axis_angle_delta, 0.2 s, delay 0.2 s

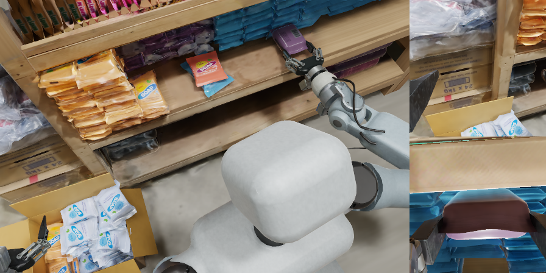R 462 -431 611, 99 -10 -7, 10 100 0, 76. L 300 455 686, 89 -37 -26, -39 -92 -2, 101. Camera -57 180 1458, 39 -22 -90, -49 -87 0

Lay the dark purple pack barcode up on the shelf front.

right position: 0.8 -0.4 -1.8; rotation: 0.13 0.06 -0.99 0.4; gripper: 9.0
